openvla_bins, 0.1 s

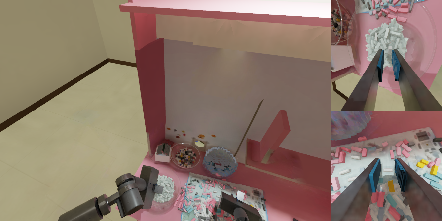R 327 416 744, 31 21 93, 87 32 -37, 25. L -39 364 727, 29 50 82, -21 87 -46, 14. Base. Camera 840, -1 -75 -66

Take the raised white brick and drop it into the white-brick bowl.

128 129 129 128 128 128 86 128 128 128 128 128 128 70 128 128 128
